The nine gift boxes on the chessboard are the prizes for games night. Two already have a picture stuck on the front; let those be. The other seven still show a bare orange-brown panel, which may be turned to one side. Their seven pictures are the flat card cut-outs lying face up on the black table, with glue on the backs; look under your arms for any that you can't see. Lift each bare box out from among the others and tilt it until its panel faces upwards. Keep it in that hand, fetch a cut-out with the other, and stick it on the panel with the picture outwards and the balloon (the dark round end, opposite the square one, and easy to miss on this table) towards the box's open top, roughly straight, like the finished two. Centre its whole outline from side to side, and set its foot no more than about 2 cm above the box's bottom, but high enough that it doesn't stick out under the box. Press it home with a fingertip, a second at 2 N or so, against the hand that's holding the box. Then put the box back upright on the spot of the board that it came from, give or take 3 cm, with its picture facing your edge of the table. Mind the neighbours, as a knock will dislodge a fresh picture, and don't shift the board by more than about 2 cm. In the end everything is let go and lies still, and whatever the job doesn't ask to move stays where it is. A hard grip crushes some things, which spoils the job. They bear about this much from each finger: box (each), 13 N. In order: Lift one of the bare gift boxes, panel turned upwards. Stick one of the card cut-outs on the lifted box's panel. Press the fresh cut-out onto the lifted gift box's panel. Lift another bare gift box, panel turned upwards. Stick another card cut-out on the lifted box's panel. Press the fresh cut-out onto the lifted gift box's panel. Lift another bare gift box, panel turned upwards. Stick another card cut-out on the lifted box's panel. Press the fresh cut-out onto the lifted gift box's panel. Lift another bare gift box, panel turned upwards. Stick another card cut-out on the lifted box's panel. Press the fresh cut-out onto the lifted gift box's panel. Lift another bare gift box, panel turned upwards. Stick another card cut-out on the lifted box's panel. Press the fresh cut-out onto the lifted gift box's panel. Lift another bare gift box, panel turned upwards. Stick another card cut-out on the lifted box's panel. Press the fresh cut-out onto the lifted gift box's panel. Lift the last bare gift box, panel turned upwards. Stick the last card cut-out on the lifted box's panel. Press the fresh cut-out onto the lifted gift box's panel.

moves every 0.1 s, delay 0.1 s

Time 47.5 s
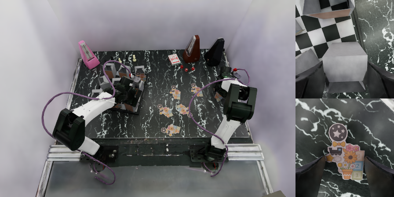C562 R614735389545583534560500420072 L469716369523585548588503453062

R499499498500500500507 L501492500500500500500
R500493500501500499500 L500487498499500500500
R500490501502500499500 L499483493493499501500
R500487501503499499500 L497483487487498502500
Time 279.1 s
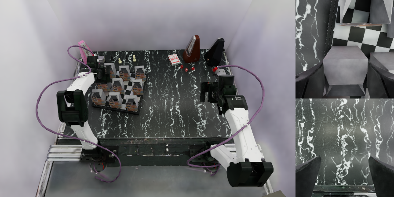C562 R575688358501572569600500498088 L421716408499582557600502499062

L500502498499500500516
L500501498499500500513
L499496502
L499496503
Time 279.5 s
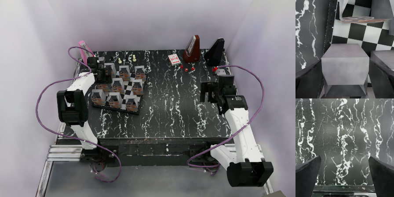C562 R575688358501572569600500498088 L421717407499583556600502499077

L500496503
L500495504
L500494504
L500493504
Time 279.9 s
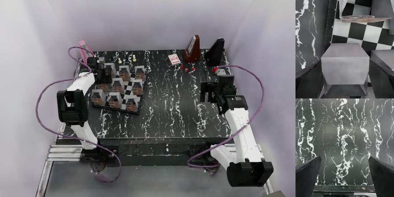C562 R575688358501572569600500498088 L421718406499583555600502499077

L499487505503500500500
L500481505505500500500
L500468505509500501500
L500455505512500501500
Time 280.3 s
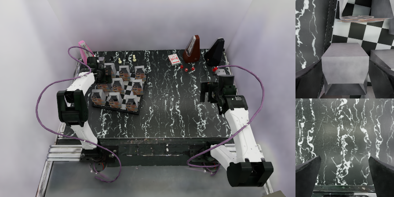C562 R575688358501572569600500498088 L421717406499583555600502499077

L499439504516499501500
L500426502520500501500
L496429492518501500500
L493439482514501499500
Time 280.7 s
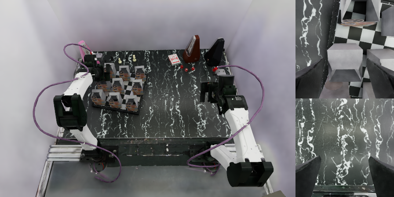C562 R575688358501572569600500498088 L421705406499577564600502499077

L488456470509502498500
L484472460504503497500
L484484455501504497500
L484485455502504498500
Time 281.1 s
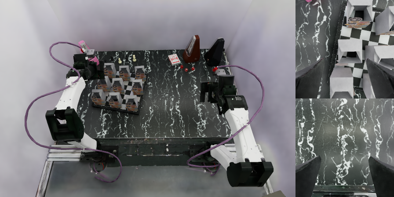C562 R575688358501572569600500498088 L417691399500570571600501500077

L484483457504504499500
L484483460505503500500
L489487471504503500500
L492490477504503501512
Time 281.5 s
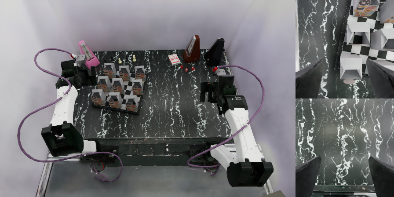C562 R575688358501572569600500498088 L410686387500568573600500500077

L494494480503503501512
L492496480502502501509
L492493481503501501500
L494492485504501501500
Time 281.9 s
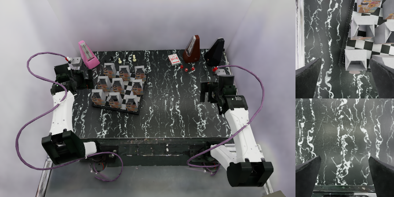C562 R575688358501572569600500498088 L406683382499566575600501500088

L497495487503502501500
L498497488502502501500
L498497489
L498497489502501501500
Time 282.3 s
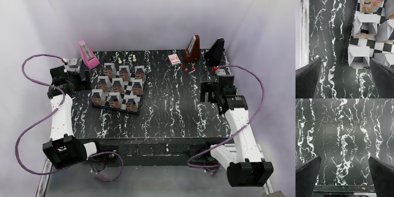C562 R575688358501572569600500498088 L404681379498565576600502501088

L498497489
L499498491
L500498494
L502500496
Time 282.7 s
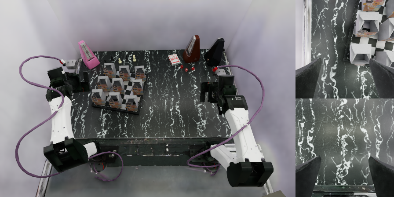C562 R575688358501572569600500498088 L403680377497564577600503502088

L502501497
L502501497
L502501497
L502500497
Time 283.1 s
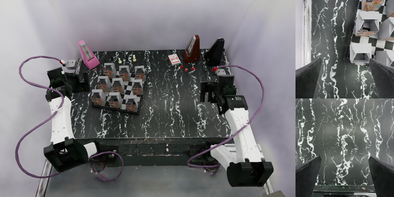C562 R575688358501572569600500498088 L403681376497564577600503501088

L501498499
L500497500
hold
hold
